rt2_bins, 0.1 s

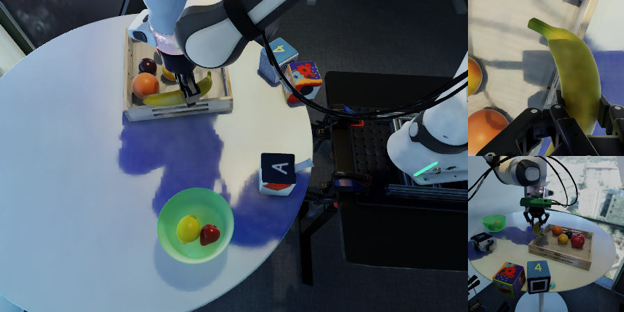R 603 -41 92, 0 1 -100, -50 87 1, 35. Camera 465 406 676, 2 -45 -89, -100 -7 1

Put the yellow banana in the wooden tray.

0 126 118 127 128 128 139 218
